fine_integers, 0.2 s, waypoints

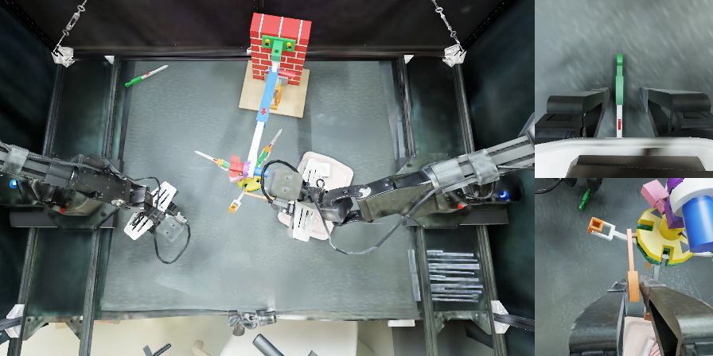R -51 -26 216, 17 70 -69, 97 -24 0, 8. L -72 242 13, -19 -21 -96, -80 60 3, 31. Camera -165 -10 877, 23 -1 -97, -1 -100 1
-5132,-2594,21564,-19787,-15460,-8449,751,-7180,24198,1283,12937,-25619,1520,3079

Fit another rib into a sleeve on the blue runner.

-5338,-2593,21643,-19791,-15458,-8427,0,-7133,24400,758,12950,-25674,1465,3164
